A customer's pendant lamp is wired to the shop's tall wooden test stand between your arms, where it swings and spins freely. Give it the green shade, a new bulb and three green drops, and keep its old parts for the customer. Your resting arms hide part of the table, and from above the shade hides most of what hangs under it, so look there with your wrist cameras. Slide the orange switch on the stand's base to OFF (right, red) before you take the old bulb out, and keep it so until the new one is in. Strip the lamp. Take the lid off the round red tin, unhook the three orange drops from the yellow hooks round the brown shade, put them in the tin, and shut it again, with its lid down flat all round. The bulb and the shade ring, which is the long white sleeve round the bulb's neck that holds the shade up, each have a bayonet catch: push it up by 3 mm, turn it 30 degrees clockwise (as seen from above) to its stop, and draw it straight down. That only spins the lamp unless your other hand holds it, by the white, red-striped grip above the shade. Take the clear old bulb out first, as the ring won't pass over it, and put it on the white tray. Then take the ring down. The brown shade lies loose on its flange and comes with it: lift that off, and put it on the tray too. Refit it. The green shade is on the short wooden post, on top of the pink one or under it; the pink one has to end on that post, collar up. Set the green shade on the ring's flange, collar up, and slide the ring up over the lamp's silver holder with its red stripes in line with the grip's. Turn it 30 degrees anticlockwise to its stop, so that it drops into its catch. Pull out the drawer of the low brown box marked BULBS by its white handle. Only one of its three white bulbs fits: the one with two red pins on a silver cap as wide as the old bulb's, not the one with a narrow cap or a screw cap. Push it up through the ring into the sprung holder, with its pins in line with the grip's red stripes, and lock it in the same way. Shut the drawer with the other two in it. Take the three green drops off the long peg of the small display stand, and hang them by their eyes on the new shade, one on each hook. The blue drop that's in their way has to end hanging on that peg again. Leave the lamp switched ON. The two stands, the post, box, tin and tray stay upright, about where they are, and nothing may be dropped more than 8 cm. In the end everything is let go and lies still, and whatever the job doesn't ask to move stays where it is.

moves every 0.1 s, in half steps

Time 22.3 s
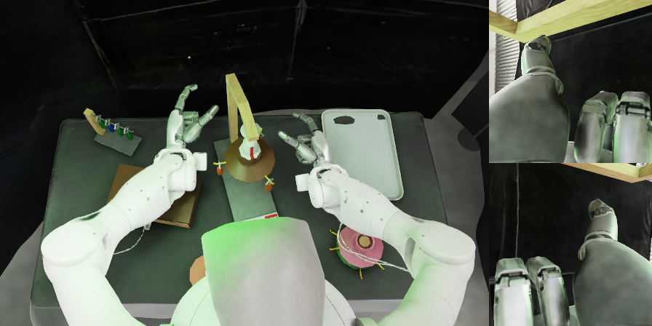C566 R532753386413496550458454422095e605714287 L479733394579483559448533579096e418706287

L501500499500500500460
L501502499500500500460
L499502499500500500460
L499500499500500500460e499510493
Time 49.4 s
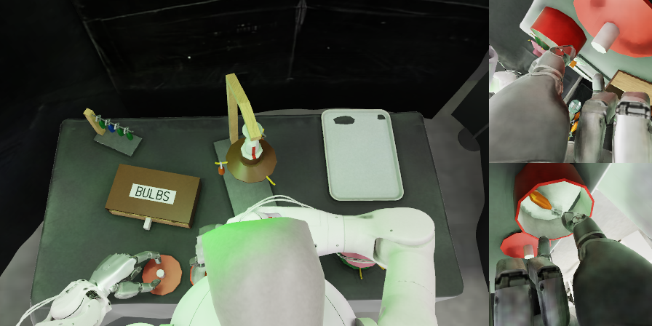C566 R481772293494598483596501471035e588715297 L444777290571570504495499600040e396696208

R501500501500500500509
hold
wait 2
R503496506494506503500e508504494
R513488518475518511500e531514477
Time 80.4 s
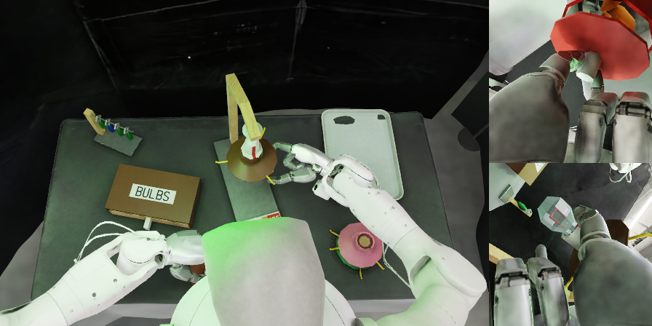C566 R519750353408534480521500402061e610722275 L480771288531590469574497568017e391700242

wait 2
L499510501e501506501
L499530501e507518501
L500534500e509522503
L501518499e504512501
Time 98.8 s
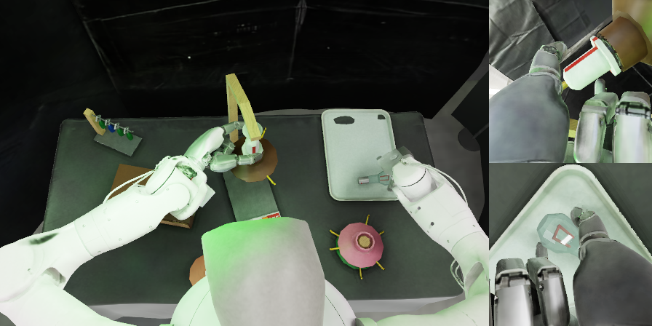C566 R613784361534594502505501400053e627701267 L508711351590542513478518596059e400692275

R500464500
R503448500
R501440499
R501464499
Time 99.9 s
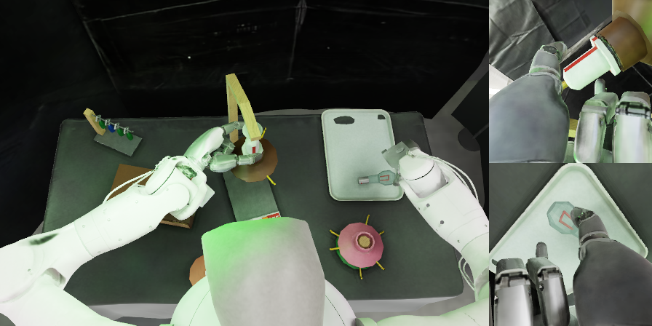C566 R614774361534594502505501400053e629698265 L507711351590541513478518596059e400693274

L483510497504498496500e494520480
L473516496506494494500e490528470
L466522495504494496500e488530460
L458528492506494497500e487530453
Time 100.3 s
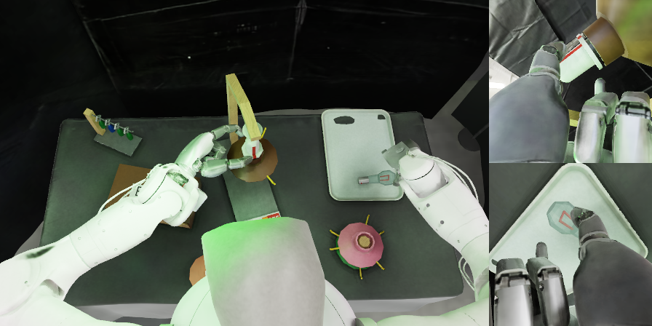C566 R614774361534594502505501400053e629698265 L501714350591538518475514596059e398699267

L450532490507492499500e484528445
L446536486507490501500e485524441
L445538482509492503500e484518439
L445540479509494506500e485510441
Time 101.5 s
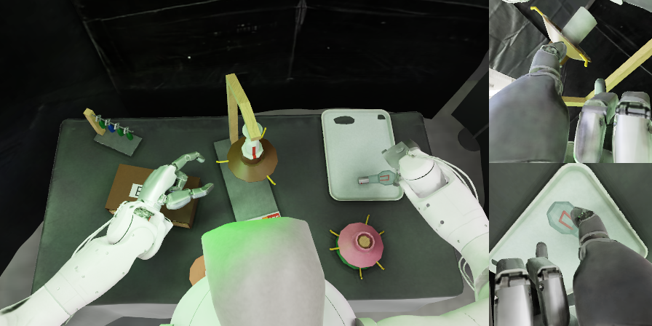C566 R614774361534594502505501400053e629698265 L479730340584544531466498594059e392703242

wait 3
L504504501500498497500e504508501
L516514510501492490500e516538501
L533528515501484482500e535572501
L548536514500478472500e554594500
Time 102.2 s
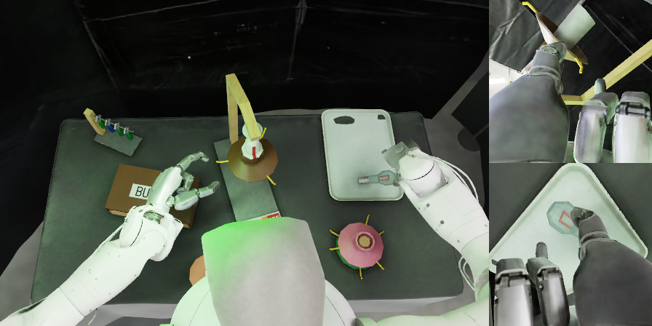C566 R614774361534594502505501400053e629698265 L483734343585535539458501591059e398713242

L559538511498474467500e569602495
L564536507498474467500e579598491
L562528500497476469500e582582488
L554520497496482476500e569562490
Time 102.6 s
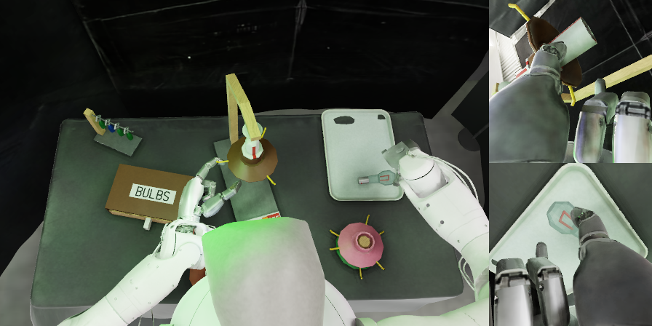C566 R614774361534594502505501400053e629698265 L495741344582517554444513582059e412731241

L535510496498490484500e547536493
L513502498500496494500e517514497
hold
hold
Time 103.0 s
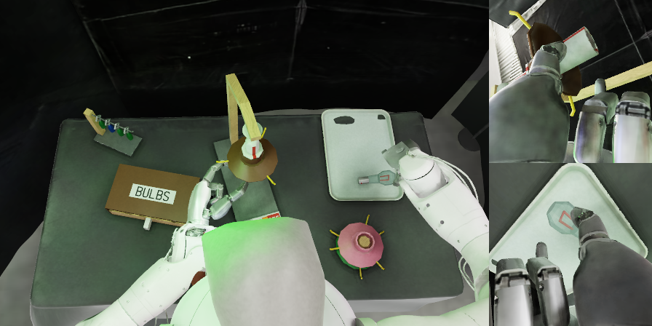C566 R614774361534594502505501400053e629698265 L498742344581513557442516580059e417735240

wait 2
R493500501e499500501
R477496503501500507500e499502504
R456490507500502517500e497502506
R438484512500504525500e494504511
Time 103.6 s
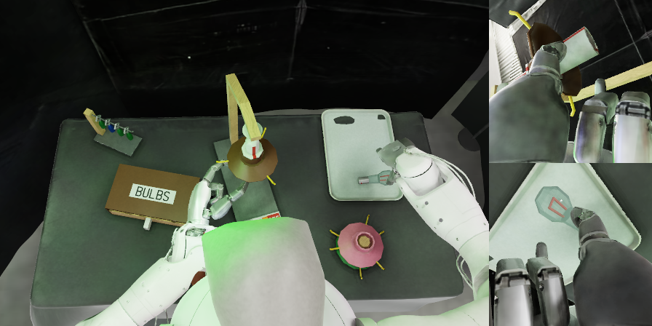C566 R607773362525597502504501400053e629698266 L498742344581513557442516580059e417735240

R418478515502502530500e493506513
R403470516502502535500e492506514
R390460515499502541500e492506517
R381448512497502545500e490506518
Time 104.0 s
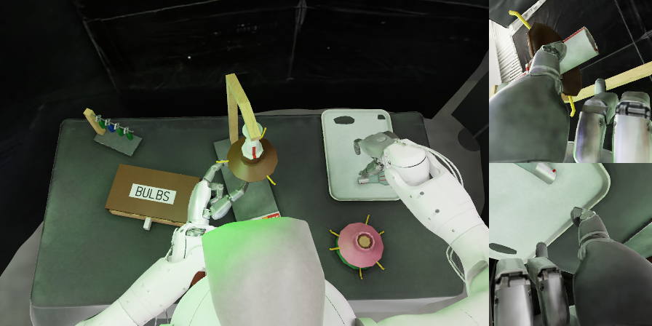C566 R584765365496600501502501400053e627699269 L498742344581513557442516580059e417735240

R376440509496502550500e489506520
R374430505495500551500e487506521
R371420499493498552500e487506521
R376412495492498551500e485506521
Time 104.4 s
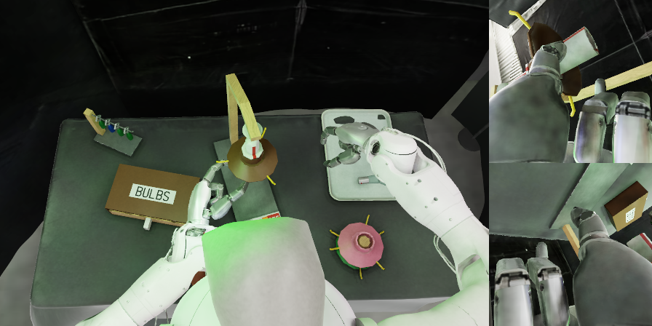C566 R556749365457590496502497400053e624700273 L498742344581513557442516580060e417735240

R383408488490496550500e485504521
R392404484489494548500e486504520
R402402479486494545500e486504520
R411406477486492543500e486502520
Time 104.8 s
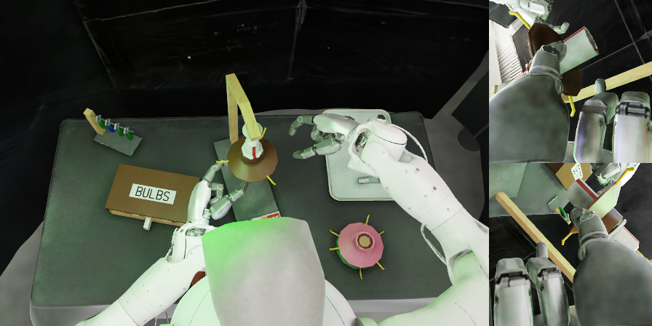C566 R533728361428568486509489401053e621701278 L498742344581513557442516580060e417735240

R423412475488492538500e487502518
R438418475487492533500e489502514
R449430478489492528500e490502513
R462444482490494521500e492500511
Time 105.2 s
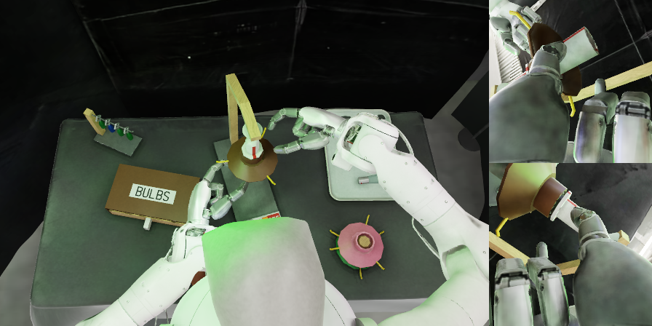C566 R520711356416548476518483403053e619702281 L498742344581513557442516580060e417735240

R474458486493496516500e493500507
R486476492496498510500e497500503
R494492497e499500501
hold
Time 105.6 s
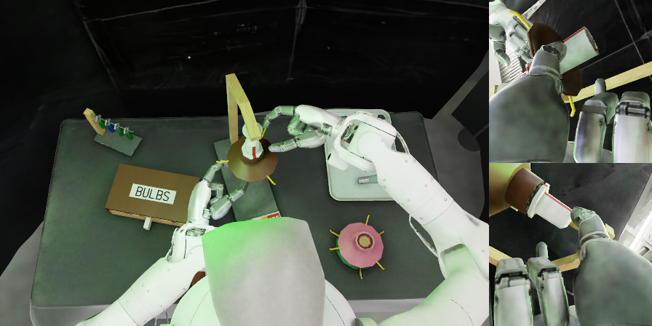C566 R518707354413542473521481404053e618702282 L498742344581513557442516580060e417735240

hold
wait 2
R480510494e492506506
R440526483e477518517
R431528479e473520519
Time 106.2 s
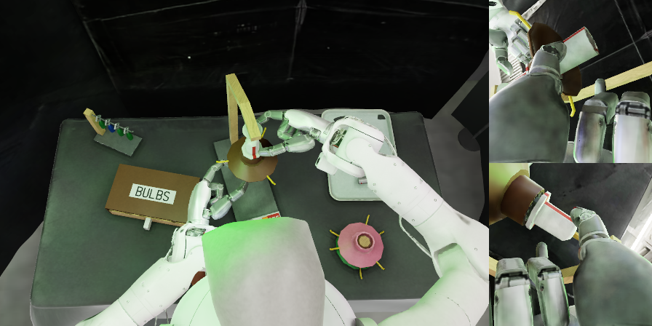C566 R510710352413542474520481404053e616704283 L498742344581513557442516580060e417735240

R466514489e486510511
R493504499
hold
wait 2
L521504515e520512517
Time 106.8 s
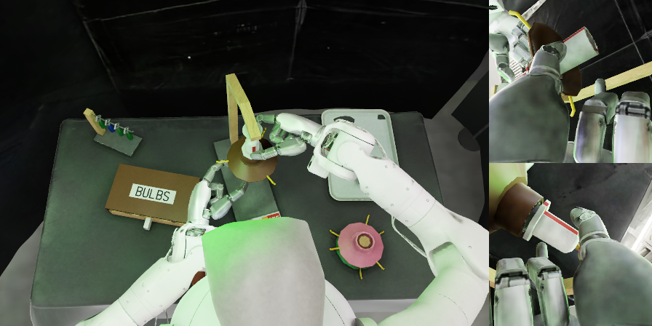C566 R507711351413542473520481404053e614705284 L499742344581514557442516580060e418735241

L561504543e557530548
L574498548e564530555
L540494522e533514529
L510498504
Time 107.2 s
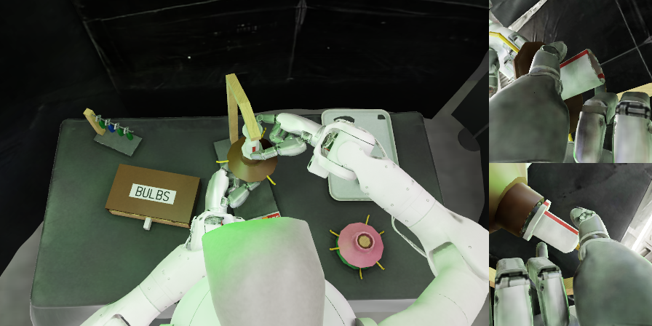C566 R507711351413542473520481404053e614705284 L509742351581513557442516580060e427739248

hold
hold
hold
L500500500500500500466
L500500500500500500466
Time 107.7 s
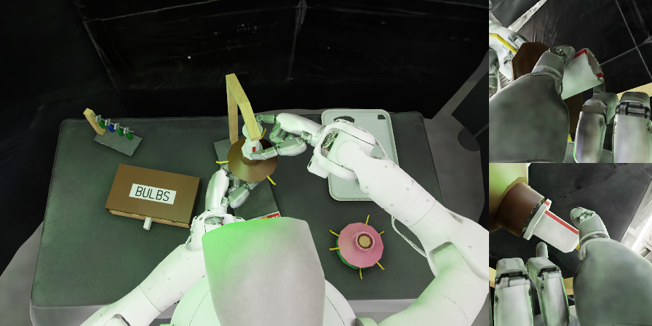C566 R507711351413542473520481404053e614705284 L509742351581513557442516580041e427739248

L500500500500500500489
L500500500500500500489
L500500500500500500489
L500496500
L500494500
L500494500
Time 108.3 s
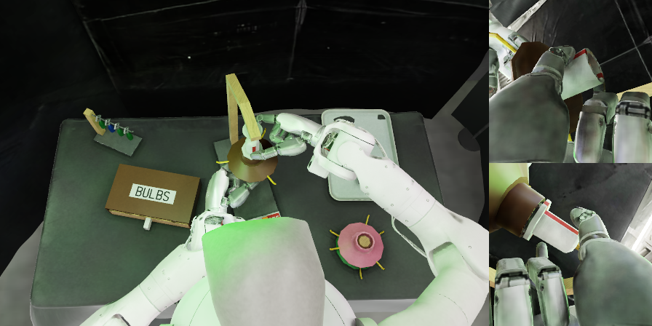C566 R507711351413542473520481404053e614705284 L509742351581514557442516580041e427739248

L500496500
Le506504494
Le506504494
hold
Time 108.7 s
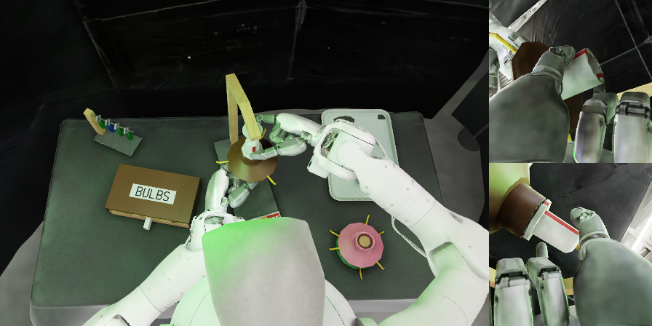C566 R507711351413542473520481404053e614705284 L509742351581514557442516580041e427740248

hold
R500500500500500500464
R500500500500500500464
R500500500500500500487
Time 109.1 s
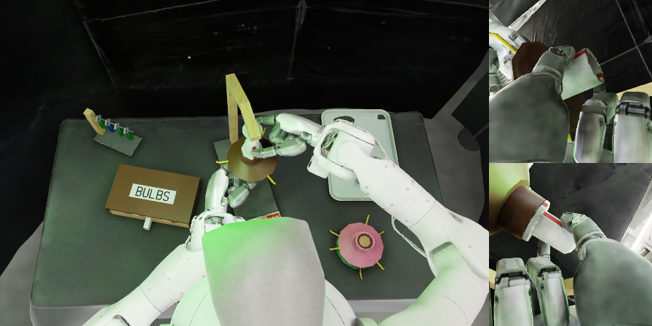C566 R507711351413542473521481404029e614705284 L509741351581513557442516580041e427740248

R501500501501500499492
R501500501501500499492
R501500501500500500492
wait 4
L500500500500514500490
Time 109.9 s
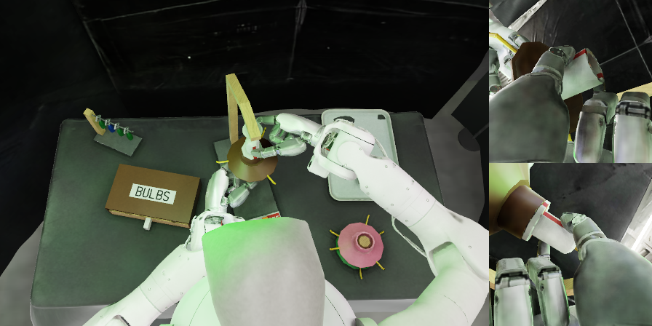C566 R507711351414542473521482404029e614705284 L509741351583513555444516581041e426739248

L499500501500528500490
L497500500500534500490
L496500501500536500490
L497500503500536500490
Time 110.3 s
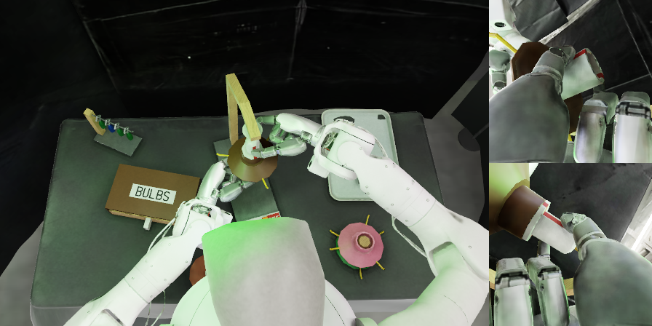C566 R507711351414542473521481404029e614705284 L509741351594513532466516593041e421736251

L497500503499534501490
L497500503499528501490
L496500504500524500490
L497500503500518500490
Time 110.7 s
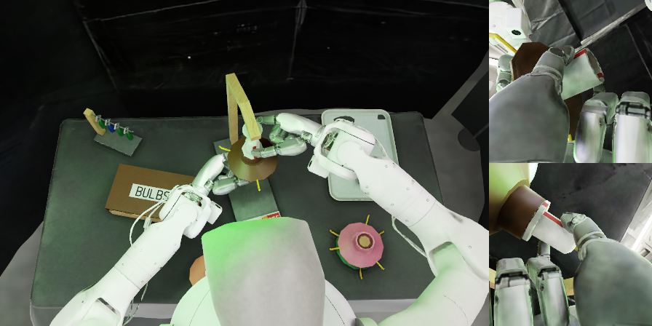C566 R507711351413542473521482404029e614705284 L509741351598513511486516598041e418733255

L497500503500514500490
L500500500500500500490
L500500500500500500490
hold
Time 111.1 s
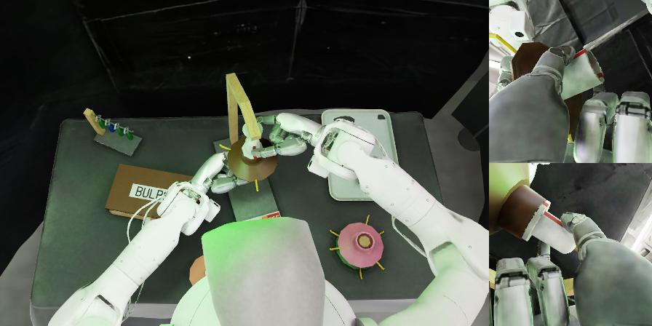C566 R507711351413542473521482404029e614705284 L509741351599513508490516598041e418732257

hold
hold
hold
R500500500500500500540
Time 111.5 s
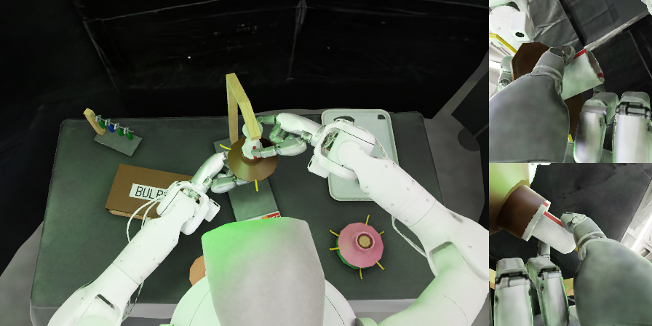C566 R507711351413542473521482404036e614705284 L509741351599513507491516598041e418732257

R500500500500500500540
R500500500500500500524
R500500500500500500505
hold
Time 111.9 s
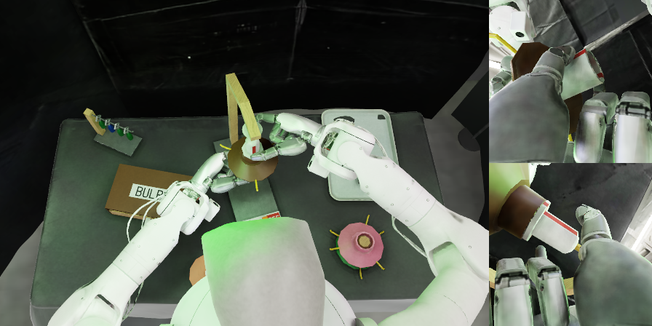C566 R507711351413542473521482404065e614705284 L509741351599513507491516598041e418732257

hold
hold
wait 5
L500524503e507506501
L500576506e524516501
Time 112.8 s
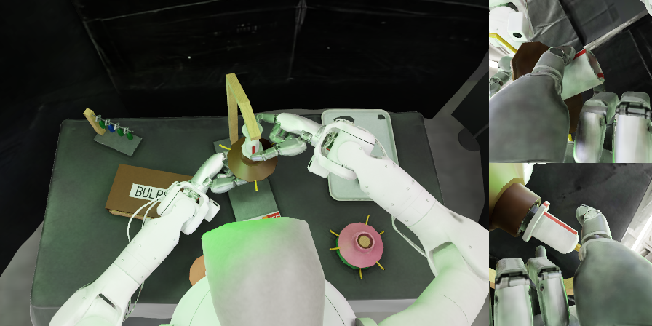C566 R507711351413542473521482404065e614705284 L509746352599513508490515598041e419733257

L501616499e537524500
L504598490e530520498
L504540493e514508500
L503506497
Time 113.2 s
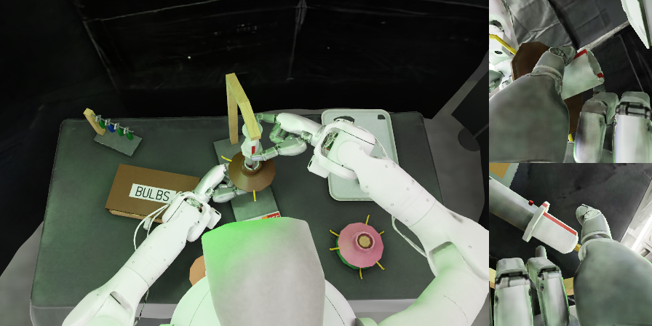C566 R507711351413542473521482404065e614705284 L509761351599513508490516598041e424736257

hold
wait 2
L510500490503500506490e493494501
L524500470503500517490e472482503
L527502453502498524490e458470503
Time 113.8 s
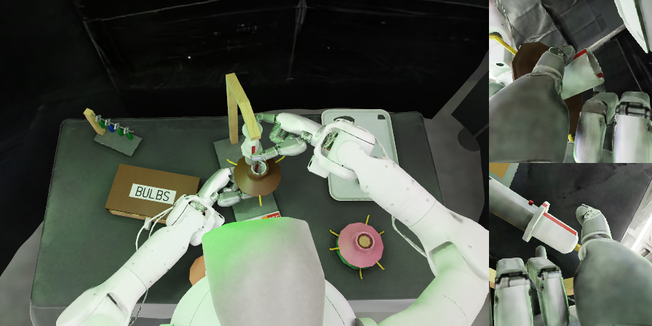C566 R507711351413542473521482404065e614705284 L513760346597521508489514598041e421734257

L517502457500496517490e465474502
L504502482500498506490e484488502
hold
hold
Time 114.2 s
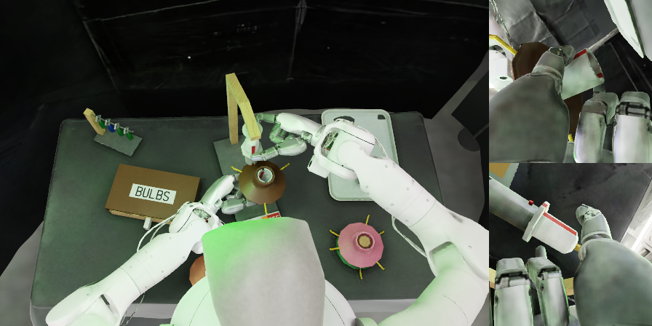C566 R507711351413542473521482404065e614705284 L514761342596526509487513598041e417731258

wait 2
L515492479501500499490e493494501
L548472432501502490490e483484503
L562464395496504484490e476478504
L542474409494502489490e480482503
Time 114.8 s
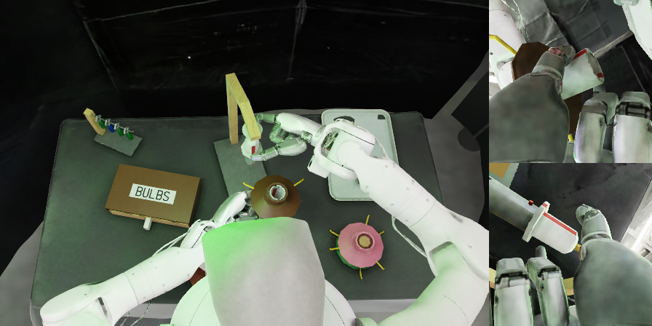C566 R507711351413542473521482404065e614705284 L523755327598518508490515598041e414728258

L514490460e490492501
L500498494
hold
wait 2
R528504497508504497500e515506479
